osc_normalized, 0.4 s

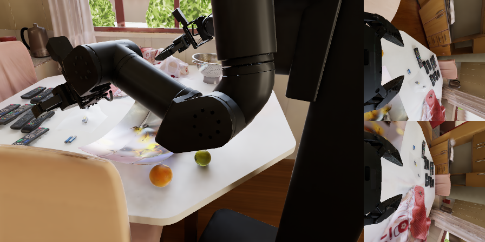R 502 -303 235, 80 29 -53, 33 -94 -1, 95. L 491 226 213, 82 -12 -56, -16 -99 -2, 95. Camera -160 646 547, 43 -77 -48, -87 -48 0

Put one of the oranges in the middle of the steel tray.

[-0.005, 0.278, 0.019, 0.034, -0.006, 0.164, -1.00, 0.000, 0.000, 0.000, 0.000, 0.000, 0.000, -1.00]
